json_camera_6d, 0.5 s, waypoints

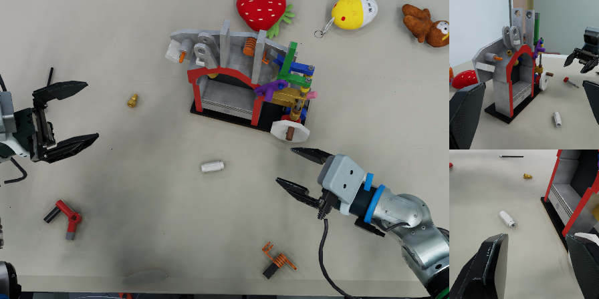R 102 28 585, -81 -37 46, 47 -87 14, 50. L -198 -54 538, 94 -34 0, 32 88 -35, 81. Camera 663, 0 -36 -93
{"right": {"position": [0.102, 0.028, 0.585], "rotation": [-0.351, -0.333, -0.875, 0.473, -0.870, 0.141], "gripper": 0.050}, "left": {"position": [-0.198, -0.054, 0.538], "rotation": [-0.116, -0.329, -0.937, 0.320, 0.881, -0.348], "gripper": 0.081}}

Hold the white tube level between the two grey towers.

{"right": {"position": [0.035, 0.020, 0.632], "rotation": [-0.725, -0.200, -0.659, 0.049, -0.969, 0.240], "gripper": 0.050}, "left": {"position": [-0.198, -0.055, 0.538], "rotation": [-0.115, -0.328, -0.938, 0.320, 0.881, -0.348], "gripper": 0.082}}
